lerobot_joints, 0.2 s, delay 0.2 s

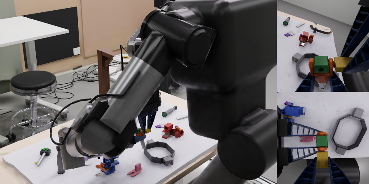R joints -97 -18 93 -104 -81 70 20, 215 68 151, 1 1 -100, 0 -100 -1, 20. L joints -16 42 -37 -71 -48 -71 10, 241 71 108, -7 -97 -21, -94 -1 35, 22. Camera -554 884 768, 65 -65 -40, -71 -70 0
{"right_j1.pos": -97.3, "right_j2.pos": -18.3, "right_j3.pos": 93.4, "right_j4.pos": -103.9, "right_j5.pos": -80.7, "right_j6.pos": 69.6, "right_j7.pos": 20.4, "right_grip.pos": 19, "left_j1.pos": -16.4, "left_j2.pos": 41.5, "left_j3.pos": -37.5, "left_j4.pos": -70.6, "left_j5.pos": -47.9, "left_j6.pos": -71.5, "left_j7.pos": 10.1, "left_grip.pos": 22}

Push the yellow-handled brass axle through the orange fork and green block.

{"right_j1.pos": -97.0, "right_j2.pos": -18.5, "right_j3.pos": 93.7, "right_j4.pos": -103.0, "right_j5.pos": -80.9, "right_j6.pos": 69.3, "right_j7.pos": 19.4, "right_grip.pos": 0, "left_j1.pos": -16.4, "left_j2.pos": 41.6, "left_j3.pos": -37.5, "left_j4.pos": -70.9, "left_j5.pos": -48.0, "left_j6.pos": -71.3, "left_j7.pos": 10.0, "left_grip.pos": 0}
